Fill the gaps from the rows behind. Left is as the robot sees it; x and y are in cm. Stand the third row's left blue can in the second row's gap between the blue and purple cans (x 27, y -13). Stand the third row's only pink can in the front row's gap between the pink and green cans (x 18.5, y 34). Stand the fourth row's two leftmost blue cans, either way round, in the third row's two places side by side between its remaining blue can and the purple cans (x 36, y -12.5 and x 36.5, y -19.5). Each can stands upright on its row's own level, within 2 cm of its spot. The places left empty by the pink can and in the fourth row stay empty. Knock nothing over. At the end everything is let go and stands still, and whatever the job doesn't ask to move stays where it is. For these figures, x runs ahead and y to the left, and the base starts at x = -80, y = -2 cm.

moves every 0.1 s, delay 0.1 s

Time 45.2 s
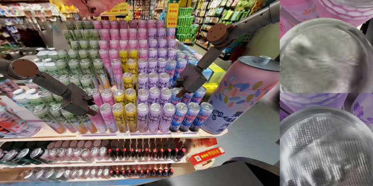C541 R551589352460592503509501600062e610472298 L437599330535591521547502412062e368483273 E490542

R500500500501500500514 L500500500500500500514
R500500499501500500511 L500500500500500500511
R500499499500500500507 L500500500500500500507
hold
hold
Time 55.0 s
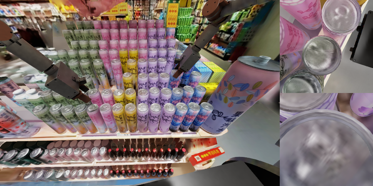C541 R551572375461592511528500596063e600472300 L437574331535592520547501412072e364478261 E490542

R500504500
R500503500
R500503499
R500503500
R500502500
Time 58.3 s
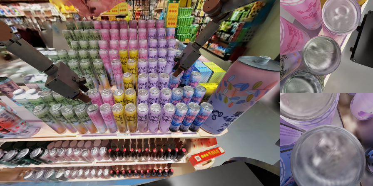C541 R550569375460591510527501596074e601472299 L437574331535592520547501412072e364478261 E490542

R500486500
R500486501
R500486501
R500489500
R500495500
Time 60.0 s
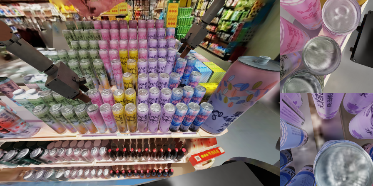C541 R562551399459591506514500599074e608483318 L437574331535592520547501412072e364478261 E490542

R507500506e502505506
hold
hold
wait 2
R499514501e500501502
R500541501e502503503
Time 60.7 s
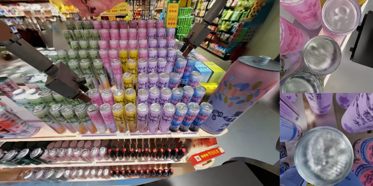C541 R565552402459591506514500599074e609486321 L437574331535592520547501412072e364478261 E490542

R501547498e503503504
R501524497e502502502
R501504499
hold
hold
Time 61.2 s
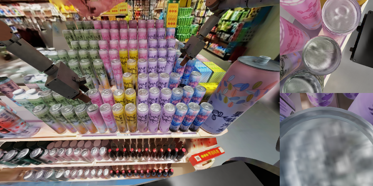C541 R565565401460591505514500599074e610487322 L437574331535592520547501412072e364478261 E490542

hold
R500500500500500500460
R500500500500500500460
R500500500500500500460
R500500500500500500460
R500500500500500500460
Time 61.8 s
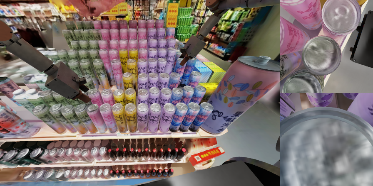C541 R565565401460591505514500599063e610487322 L437574331535592520547501412072e364478261 E490542

R500495500
R499490499
R499493500
R500498501
hold
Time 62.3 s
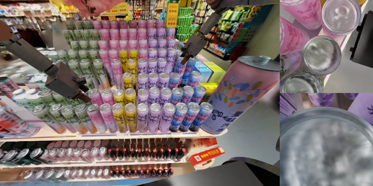C541 R566564401460592505513501599063e610486322 L437574331535592520547501412072e364478261 E490542

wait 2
R500499494
R500500488
R500499486
R501499486
R500498486
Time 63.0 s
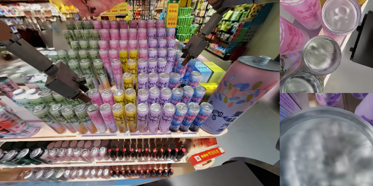C541 R566564396460591504513501599063e611483318 L437574331535592520547501412072e364478261 E490542

R500498486
R500499486
R500499487
R501499487
R502499486
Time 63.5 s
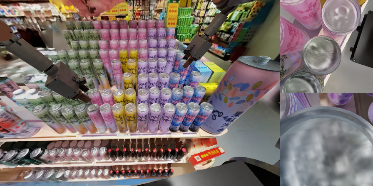C541 R566564389460591504513501599063e612479312 L437574331535592520547501412072e364478261 E490542

R501498486
R501498487
R501499486
R501499486
R501499487
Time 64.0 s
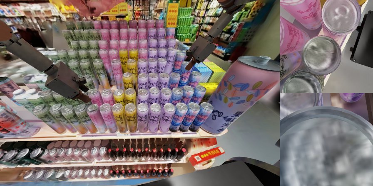C541 R567563381460591504513501599063e614476305 L437574331535592520547501412072e364478261 E490542

R501499491
R501503493
R501507491
R501508490
R500505494
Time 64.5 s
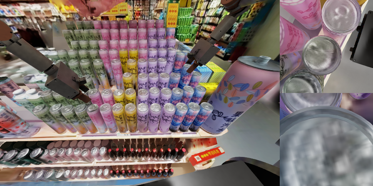C541 R567566376460591504513501599063e614474301 L437574331535592520547501412072e364478261 E490542

R500506499
R500509500
R500510499
R500508500
R500508500
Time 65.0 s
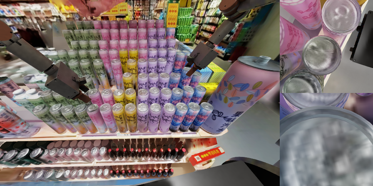C541 R567570375460592505513501599063e614474301 L437574331535592520547501412072e364478261 E490542

R500507500
R500504500
R500504500
R500505500
R500505500
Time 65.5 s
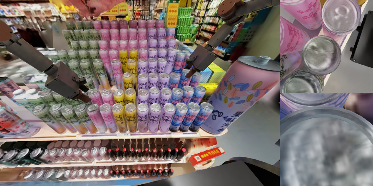C541 R567573375460592505513501599063e614475303 L437574331535592520547501412072e364478261 E490542

R500504500
R500504500
R500504500
R500503499
R500503500
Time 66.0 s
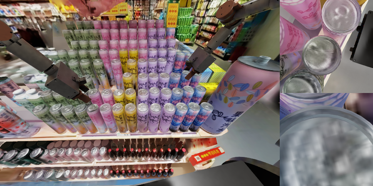C541 R567575375460592505513501599063e614475304 L437574331535592520547501412072e364478261 E490542

R500503500
R500502500
R500502500
R500502500
R500502500
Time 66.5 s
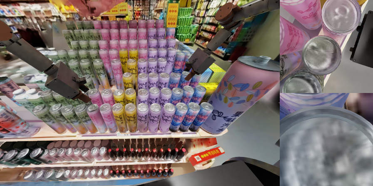C541 R567577375460592505513501599063e614475304 L437574331535592520547501412072e364478261 E490542

R500502500
R500502500
R500502500
R500502500
R500502500
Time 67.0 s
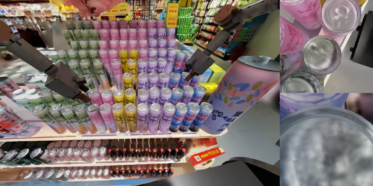C541 R567578375460592505514501599063e614476304 L437574331535592520547501412072e364478261 E490542

R500502500
hold
hold
hold
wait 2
R500500500501500500514
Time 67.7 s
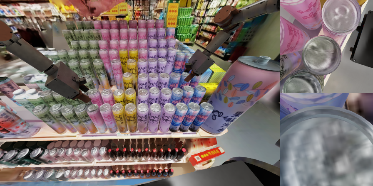C541 R567578375460592505514501599063e614476305 L437574331535592520547501412072e364478261 E490542

R500500500501500500511
R500500500500500500507
hold
hold
hold
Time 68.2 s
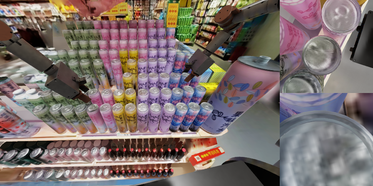C541 R567578376460591506514500599074e615475304 L437574331535592520547501412072e364478261 E490542

R500494500
R500488500
R500486500
R500486500
R500486501
R500486501
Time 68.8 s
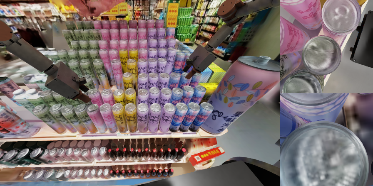C541 R567572375460591506513499599074e615474302 L437574331535592520547501412072e364478261 E490542

R500486500499500500500
R500486500
R499491501
R499490501
R500487500
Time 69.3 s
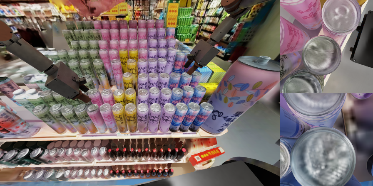C541 R567566376460591505513501599074e615474301 L437574331535592520547501412072e364478261 E490542

R500486501
R500487501
R500486500
R500486500
R500486501
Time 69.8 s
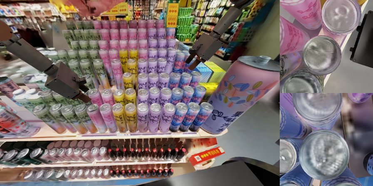C541 R567558376460591505513501599074e615473299 L437574331535592520547501412072e364478261 E490542

R500486501
R500491500
R500497500
hold
hold
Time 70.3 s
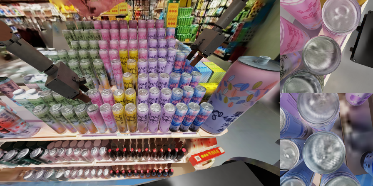C541 R567554376459591505513501599074e615472298 L437574331535592520547501412072e364478261 E490542

hold
hold
hold
hold
hold
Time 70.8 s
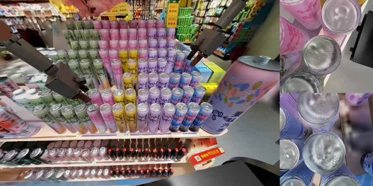C541 R567554376459591505513501599074e615472298 L437574331535592520547501412072e364478261 E490542

hold
hold
hold
hold
hold
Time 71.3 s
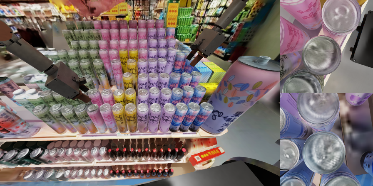C541 R567554376459591505513501599074e615472298 L437574331535592520547501412072e364478261 E490542

done
